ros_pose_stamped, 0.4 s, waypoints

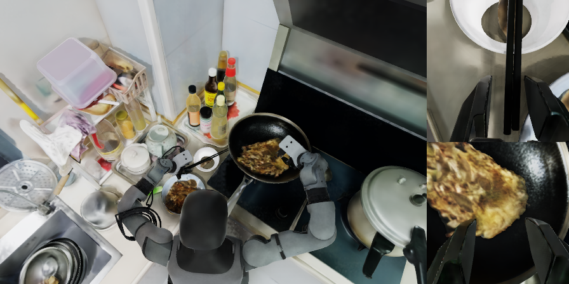R 354 -263 213, 61 23 -75, 66 -67 33, 41. L 360 110 30, 38 -55 -74, -86 -51 -7, 29. Camera -115 -16 1017, 53 3 -85, 7 -100 1
right_pose: {position: {x: 0.3542, y: -0.2630, z: 0.2130}, orientation: {x: 0.845, y: 0.405, z: 0.349, w: 0.029}}
right_gripper: {position: 0.0414}
left_pose: {position: {x: 0.3596, y: 0.1101, z: 0.0305}, orientation: {x: 0.806, y: -0.473, z: 0.325, w: 0.149}}
left_gripper: {position: 0.0292}

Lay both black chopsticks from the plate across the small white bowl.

right_pose: {position: {x: 0.3544, y: -0.2633, z: 0.2132}, orientation: {x: 0.845, y: 0.405, z: 0.349, w: 0.029}}
right_gripper: {position: 0.0417}
left_pose: {position: {x: 0.3576, y: 0.1106, z: 0.0611}, orientation: {x: 0.801, y: -0.479, z: 0.328, w: 0.150}}
left_gripper: {position: 0.0305}
